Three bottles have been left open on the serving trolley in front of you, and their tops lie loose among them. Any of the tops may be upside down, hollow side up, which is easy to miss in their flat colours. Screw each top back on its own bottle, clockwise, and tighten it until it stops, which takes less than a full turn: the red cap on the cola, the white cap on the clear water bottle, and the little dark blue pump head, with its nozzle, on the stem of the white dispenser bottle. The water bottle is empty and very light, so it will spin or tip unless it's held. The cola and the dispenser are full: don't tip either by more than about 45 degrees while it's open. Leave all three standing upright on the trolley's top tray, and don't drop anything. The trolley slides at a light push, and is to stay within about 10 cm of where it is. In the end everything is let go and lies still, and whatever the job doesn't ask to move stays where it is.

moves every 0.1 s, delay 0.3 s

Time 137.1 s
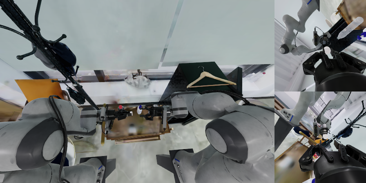C559 R517680309400500492494430571056e591573261 L503681307600500508494571571029e432572250

hold
hold
hold
hold
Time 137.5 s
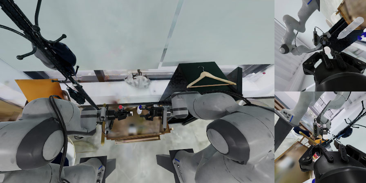C559 R517680308400500492494430571056e591573260 L504681306600500508495571571029e432572250

hold
R488500499
R477500497
R470500497
R468500498
R474501500
R478501502
R481501504
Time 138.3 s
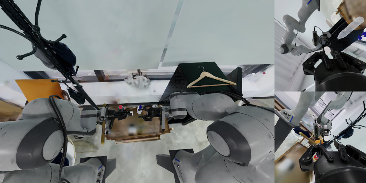C559 R513680306400500491494430571056e591573260 L504681307600500508495571571029e432572250

R482501505
R482501505
R482502505
R482502504
